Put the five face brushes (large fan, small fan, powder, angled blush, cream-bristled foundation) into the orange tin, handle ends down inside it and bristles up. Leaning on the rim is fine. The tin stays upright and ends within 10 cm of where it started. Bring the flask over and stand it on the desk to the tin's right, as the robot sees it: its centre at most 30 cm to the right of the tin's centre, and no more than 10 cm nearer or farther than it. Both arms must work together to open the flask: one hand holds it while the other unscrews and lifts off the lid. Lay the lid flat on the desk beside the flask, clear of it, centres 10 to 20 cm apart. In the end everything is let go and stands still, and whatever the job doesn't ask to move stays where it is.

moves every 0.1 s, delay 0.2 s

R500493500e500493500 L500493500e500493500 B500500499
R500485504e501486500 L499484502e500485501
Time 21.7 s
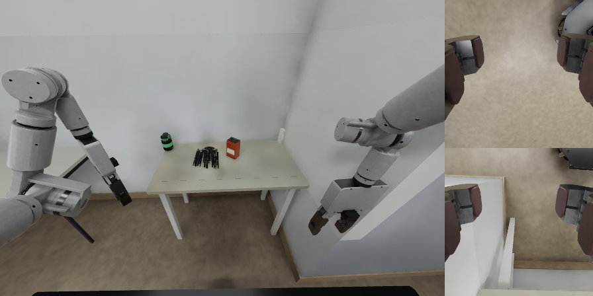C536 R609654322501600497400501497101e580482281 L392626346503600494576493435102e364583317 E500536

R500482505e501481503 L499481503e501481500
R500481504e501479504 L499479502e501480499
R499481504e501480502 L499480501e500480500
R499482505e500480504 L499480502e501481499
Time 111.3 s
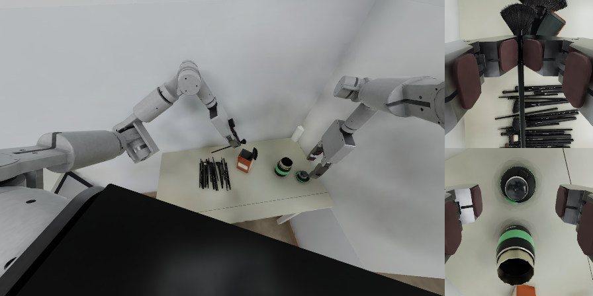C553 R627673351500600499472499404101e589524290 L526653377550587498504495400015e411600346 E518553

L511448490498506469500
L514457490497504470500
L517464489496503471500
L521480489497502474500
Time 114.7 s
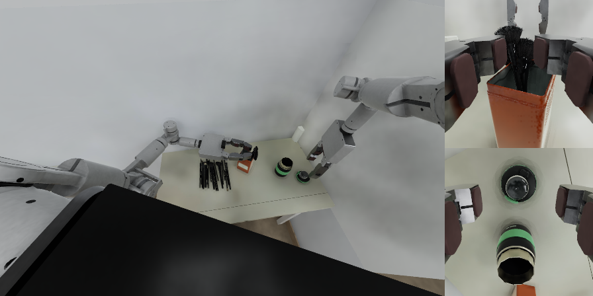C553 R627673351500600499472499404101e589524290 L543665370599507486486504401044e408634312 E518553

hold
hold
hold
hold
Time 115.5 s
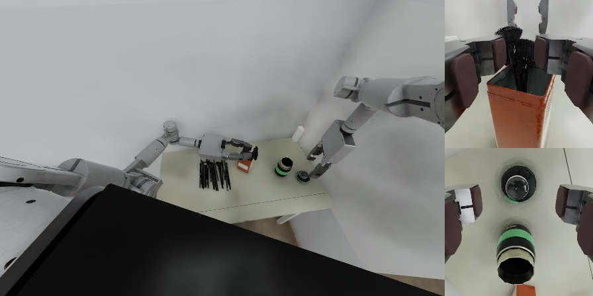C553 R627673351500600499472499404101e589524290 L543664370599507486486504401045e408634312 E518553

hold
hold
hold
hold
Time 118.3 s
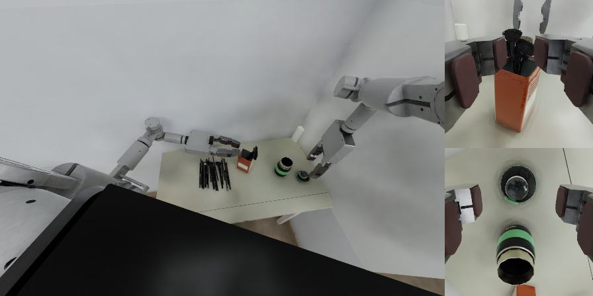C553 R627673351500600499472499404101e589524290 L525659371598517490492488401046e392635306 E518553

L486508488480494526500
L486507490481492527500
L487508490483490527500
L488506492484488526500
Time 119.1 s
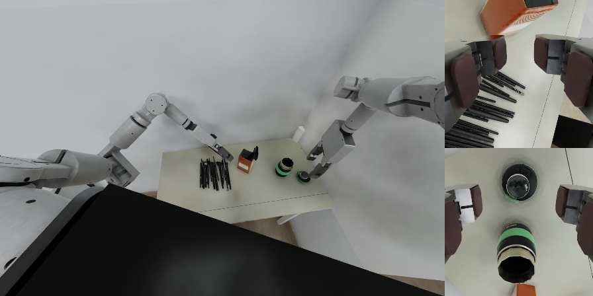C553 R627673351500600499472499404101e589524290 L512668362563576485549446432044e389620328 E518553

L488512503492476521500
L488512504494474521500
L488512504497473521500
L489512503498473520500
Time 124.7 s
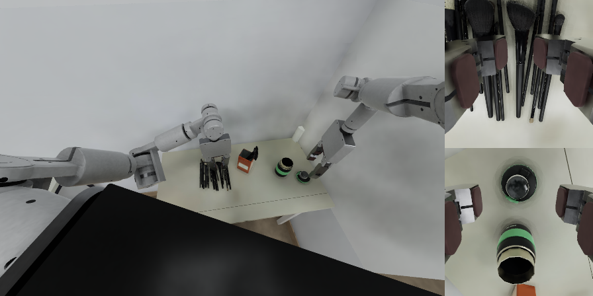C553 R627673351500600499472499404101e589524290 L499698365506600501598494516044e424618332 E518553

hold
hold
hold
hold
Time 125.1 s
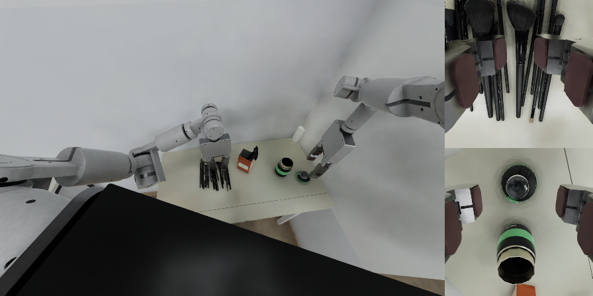C553 R627673351500600499472499404101e589524290 L499698365506600501598494516045e424618332 E518553

hold
hold
hold
hold
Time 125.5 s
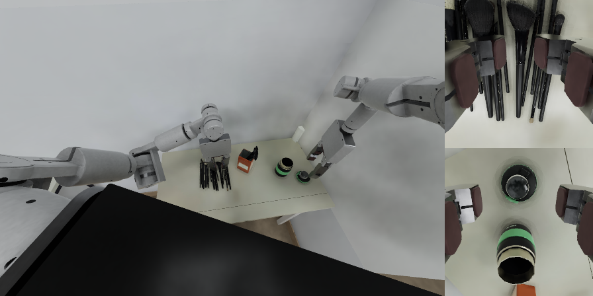C553 R627673351500600499472499404101e589524290 L499698365506600501598494516045e424618332 E518553

hold
L501503502500501500496
L503507504500502500495
L502506503500502500496
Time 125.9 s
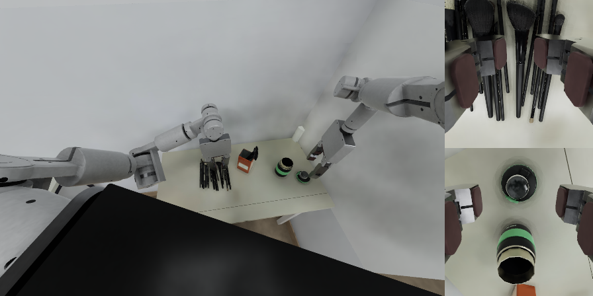C553 R627673351500600499472499404101e589524290 L499699365506600501599494516041e424618332 E518553

L500504501500501500495
L500504500500500500492
L500504500500500500494e504504494
L500503500500500500505e504504494
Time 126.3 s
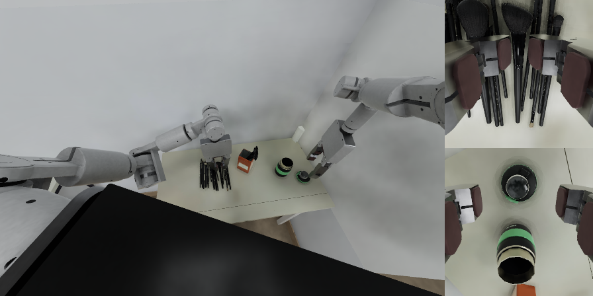C553 R627673351500600499472499404101e589524290 L500701366506600500599494514025e424619331 E518553

L500504498
L499503499
L500502500
L500502500500500500494
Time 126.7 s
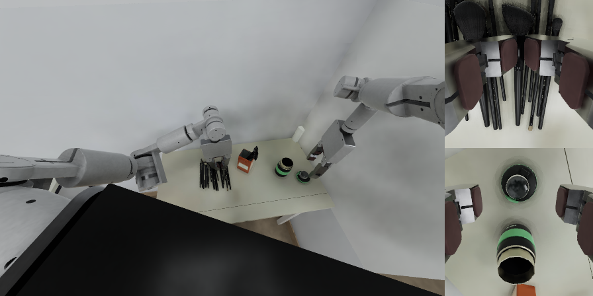C553 R627673351500600499472499404101e589524290 L501702366506600501599494514021e425620330 E518553

L500502500500500500493
hold
hold
hold
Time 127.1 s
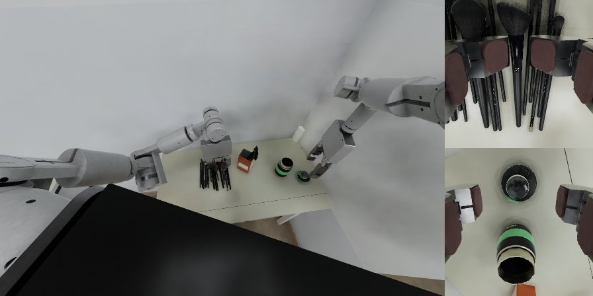C553 R627673351500600499472499404101e589524290 L501703366506600501599494514014e425620330 E518553

hold
hold
hold
hold
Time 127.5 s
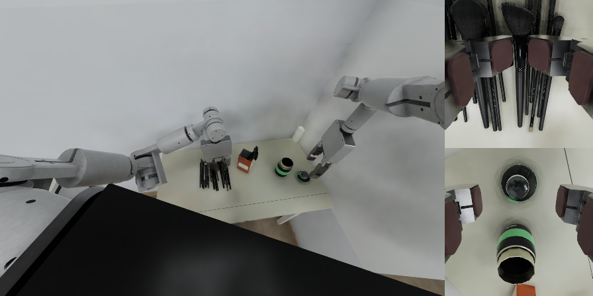C553 R627673351500600499472499404101e589524290 L501703366506600501599494514016e425620330 E518553

L500499500500500500506
hold
hold
hold
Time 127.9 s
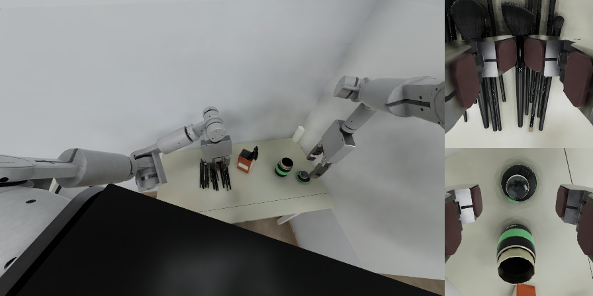C553 R627673351500600499472499404101e589524290 L501703366506600501599494514015e425620330 E518553

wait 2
L500497500
L500493500
L501485500
L503480500
L510480502
L515483502
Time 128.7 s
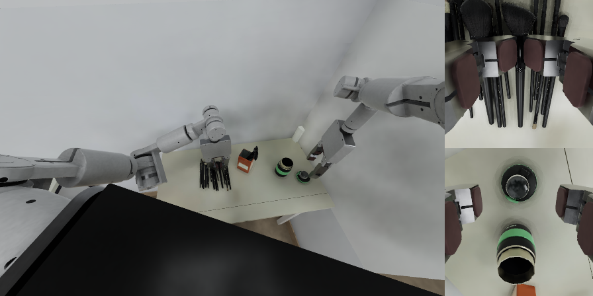C553 R627673351500600499472499404101e589524290 L499700365505600500599495514015e425619330 E518553

L513488502
L509493501
L504497500
L501498500
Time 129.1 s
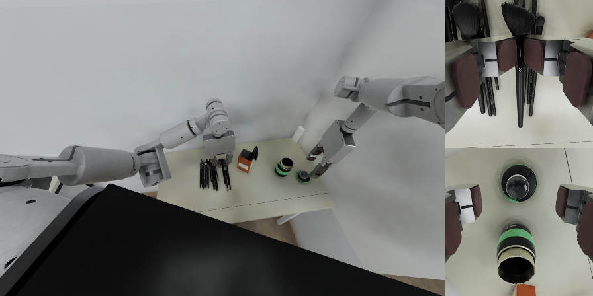C553 R627673351500600499472499404101e589524290 L505694366506600501599494514015e430616332 E518553

hold
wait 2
L501498500500502501500
L502497500501505501500
L504493501501510501500
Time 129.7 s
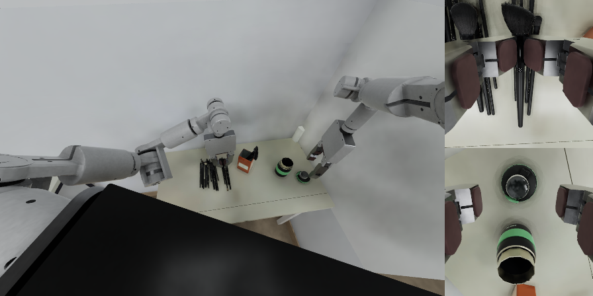C553 R627673351500600499472499404101e589524290 L505693366506600500599494514015e431615333 E518553

L505490501501515501500
L507485503501521501500
L508482503501526502500
L510477505502532501500
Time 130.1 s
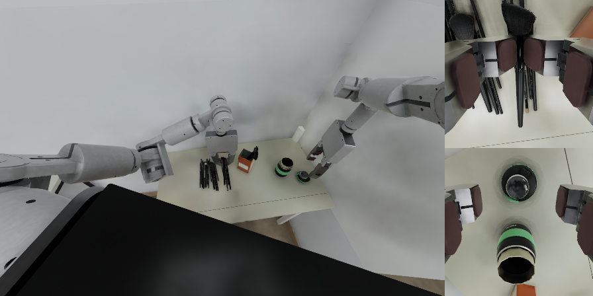C553 R627673351500600499472499404101e589524290 L507690366504600501600496495015e433611335 E518553

L512473504502536500500
L513466505504539493500
L515460506505540485500
L513459506507540482500e459505508
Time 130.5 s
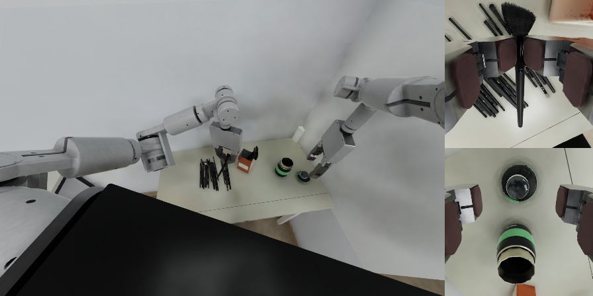C553 R627673350500600499471499404101e589524290 L512680367505600501584496446015e433602342 E518553

L512458506509539481500e457505505
L514457504510536478500
L514455506512533476500
L516453507509524471500
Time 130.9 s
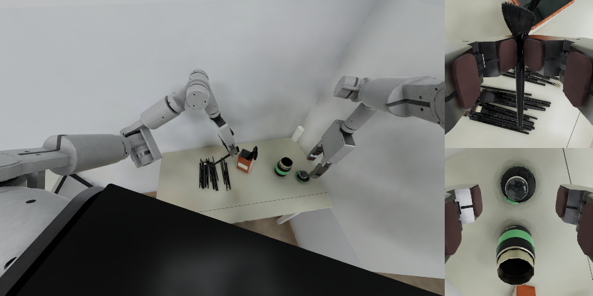C553 R627673351500600499472499404101e589524290 L518662369534594501535489407015e417602345 E518553

L519451507503517466500
L519454507500511464500
L520457507499507463500
L524474502498504469500
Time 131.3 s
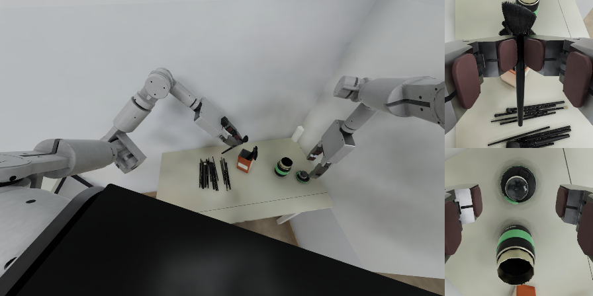C553 R627673351500600499472499404101e589524290 L528640371572569493495495400015e396610338 E518553

L528487499498502474500
L529497493499502480500
L527504492499501485500
L520504494499500491500
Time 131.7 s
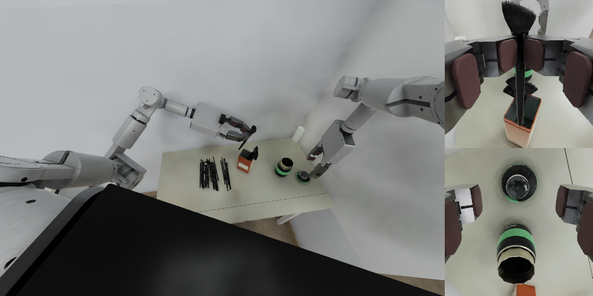C553 R627673351500600499472499404101e589524290 L539630372594532487487500401015e393625324 E518553

L513505495498500495500
L506502498
hold
hold
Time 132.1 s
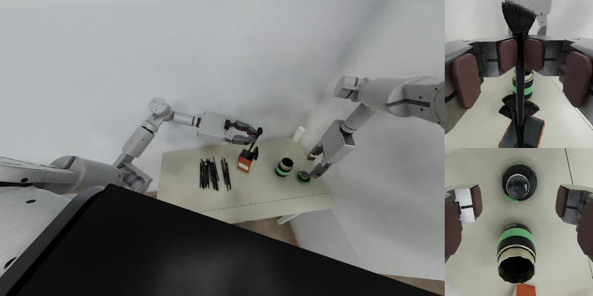C553 R627673351500600499472499404101e589524290 L546632370597520487486501401015e399630317 E518553

hold
L499504500
L498508500
L496519500
L495529501
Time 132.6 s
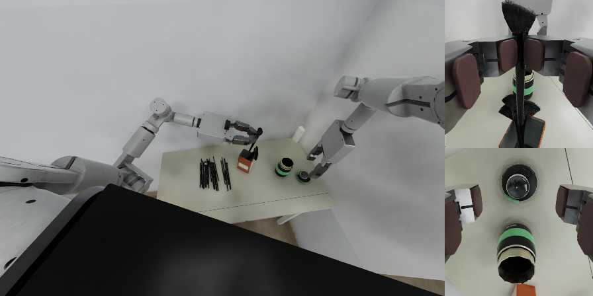C553 R627673351500600499472499404101e589524290 L546633370597519487486501401015e399631317 E518553

L493539501
L491544501
L492541501
L493536502
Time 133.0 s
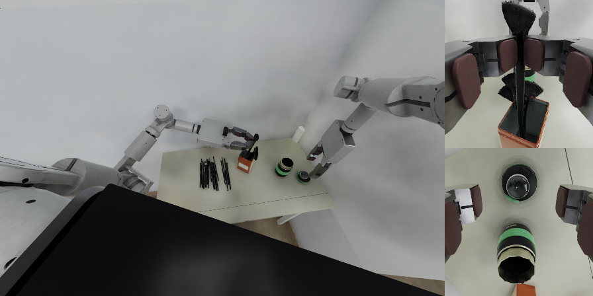C553 R627673351500600499472499404101e589524290 L543646371597519487486502401015e399633314 E518553

L495528501
L496523500
L497516500
L497512501
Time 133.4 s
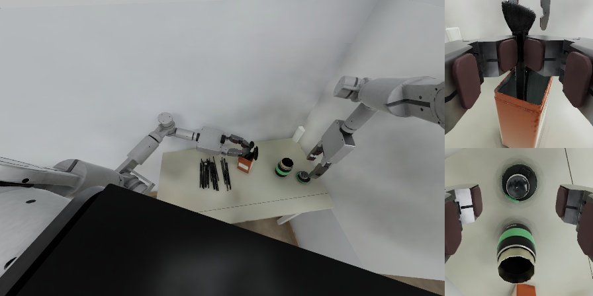C553 R627673351500600499472499404101e589524290 L541660371597519487486502401015e400634312 E518553

L498506501500500500520
L499501500500500500520
L498499500500500500517
L498499500500500500509
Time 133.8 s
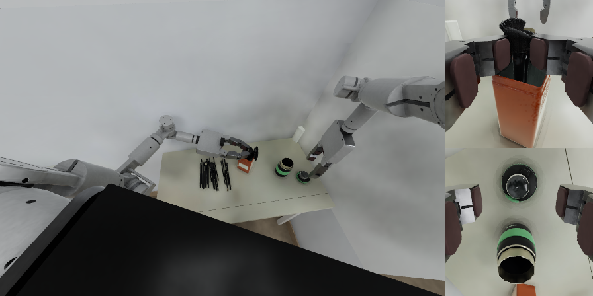C553 R627673351500600499472499404101e589524290 L540665371597519487486501401032e401634312 E518553

hold
hold
hold
hold
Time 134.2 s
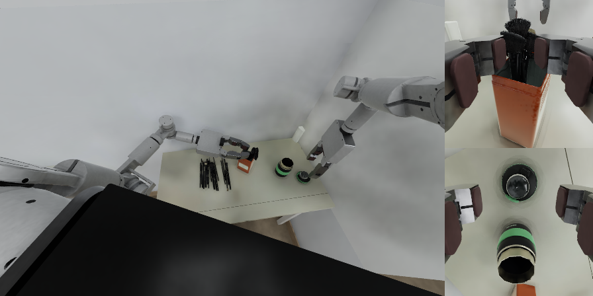C553 R627673351500600499472499404101e589524290 L539665371597519487486501401044e401634312 E518553

hold
hold
hold
hold
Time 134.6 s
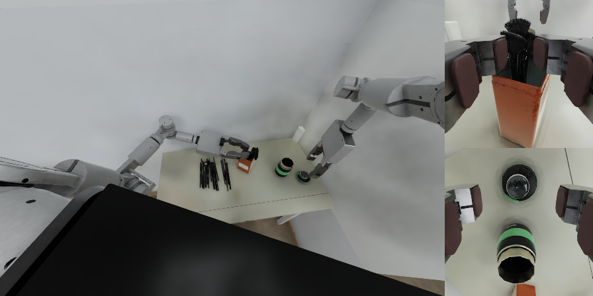C553 R627673351500600499472499404101e589524290 L539665371597519487486501401044e401634312 E518553

hold
hold
hold
hold
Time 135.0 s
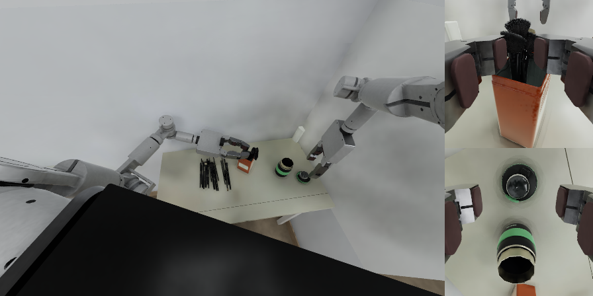C553 R627673351500600499472499404101e589524290 L539665371597519487486501401045e401634312 E518553

hold
R502500505 L501500505 B495500500
R503499510 L503500510 B490500500
R504500511 L504499512 B485500500
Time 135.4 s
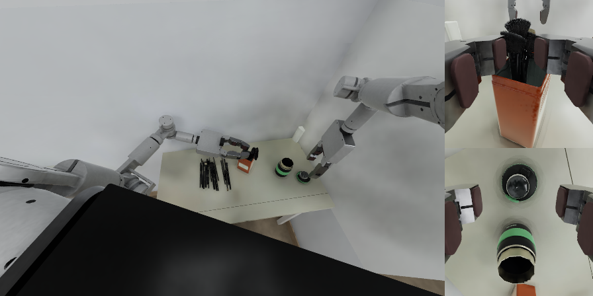C553 R627673351500600499472499404101e590525290 L539665371597519487486501401045e401634312 E518553

R504500510 L504499512 B481500500
R504500511 L504499511 B480501500
R504500511 L504498512 B480501500
R504501511 L504499512 B480501500
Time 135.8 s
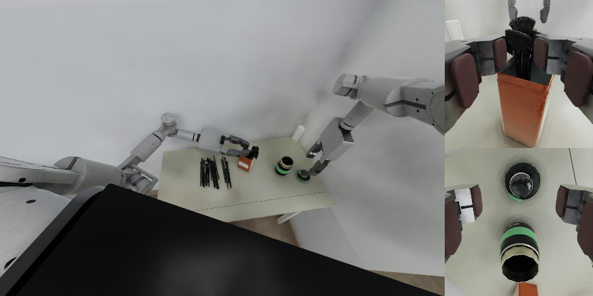C553 R618677356499600499471499404101e583532293 L531669378597519486485501401044e393635320 E518553

R504501511 L504499512 B480501500
R504500511 L504499511 B480500500
R505500511 L504498512 B480500500
R504500511 L504499512 B480500500
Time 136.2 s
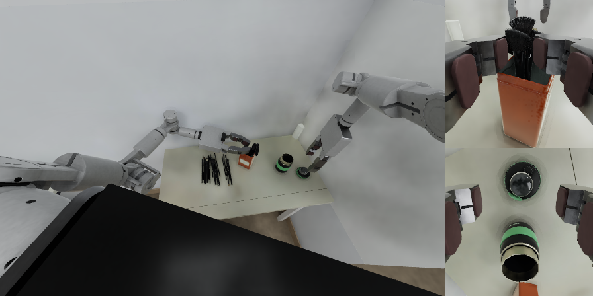C553 R625674357499600499471499404101e593533290 L539667378597519486486501401044e403629319 E518553

R504501511 L504499512 B481501500
R504501511 L504498512 B481501500
R503501506 L502498507 B486501500
R501500502 L501498502 B490501500
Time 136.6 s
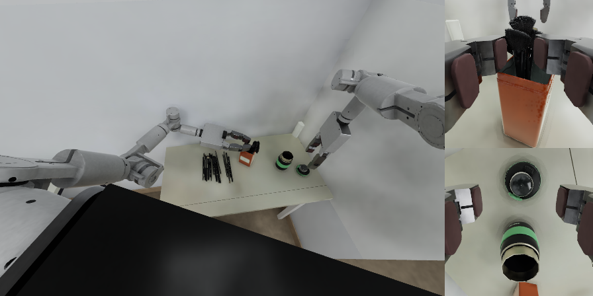C553 R624674367499600499470499404101e593538298 L537667389597519486485501401045e402626331 E518553

B494501500
hold
hold
hold
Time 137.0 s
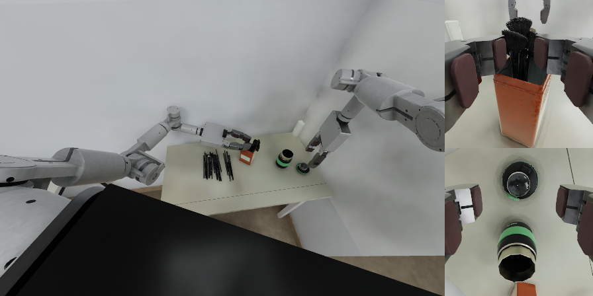C553 R625676364499600499472499404101e596542293 L538669385597519487486501401045e405626326 E518553

hold
hold
hold
hold
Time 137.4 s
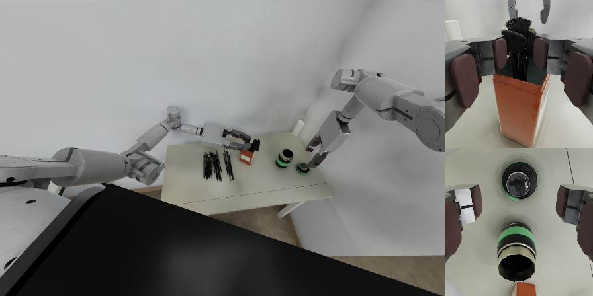C553 R625676364499600499472499404101e596542293 L538669385597519487486501401044e405626326 E518553

hold
hold
L496498501
L492496501
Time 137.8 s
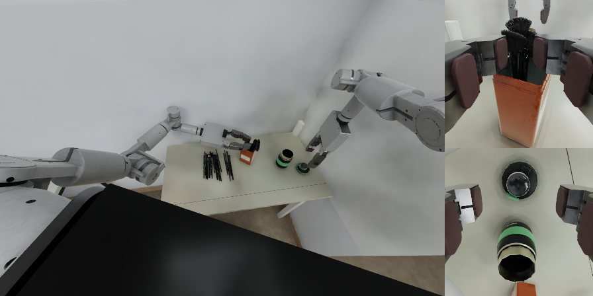C553 R625676364499600499471499404101e596542293 L538669385597519487486501401044e404626326 E518553

L482491503500498500500
L474486505500497500500
L465489502498496503500
L460488502495496505500
